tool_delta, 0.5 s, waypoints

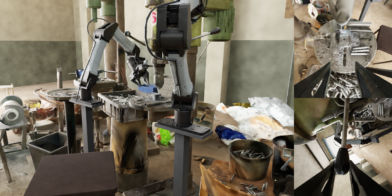R 74 -93 1093, -65 22 73, -13 91 -39, 34. L -18 243 1433, 44 71 -55, -78 0 -63, 59. Camera 486, 0 22 97, 100 0 0

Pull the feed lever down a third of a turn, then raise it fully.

R534431473503501554496 L500500500500500500501
